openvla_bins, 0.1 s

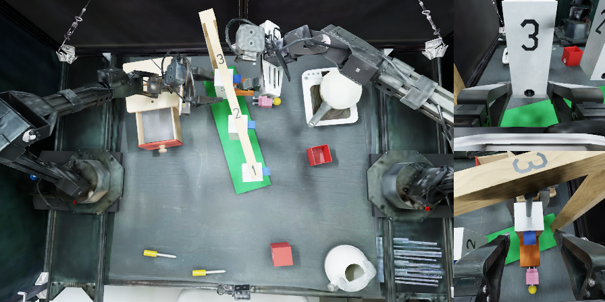R 28 -180 629, -70 5 72, 2 -100 10, 55. L -21 -167 739, 98 4 18, -2 99 -11, 42. Camera 851, -5 -11 -99

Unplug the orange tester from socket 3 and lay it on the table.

128 128 128 128 128 128 220 128 128 128 128 128 128 120
